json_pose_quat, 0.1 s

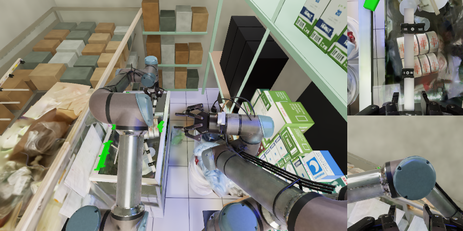R 298 -59 399, 19 97 -12, 88 -12 45, 45. L 790 79 48, 0 0 -100, 9 100 0, 36. Camera -110 -31 894, 66 -2 -75, -2 -100 1
{"right": {"position": [0.298, -0.059, 0.399], "rotation": [0.290, -0.450, -0.598, -0.596], "gripper": 0.045}, "left": {"position": [0.790, 0.079, 0.048], "rotation": [0.002, -0.045, -0.999, -0.001], "gripper": 0.036}}

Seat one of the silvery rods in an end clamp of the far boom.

{"right": {"rotation": [0.291, -0.449, -0.599, -0.595]}, "left": {"position": [0.783, 0.094, 0.084], "rotation": [-0.004, -0.037, -0.999, 0.007]}}
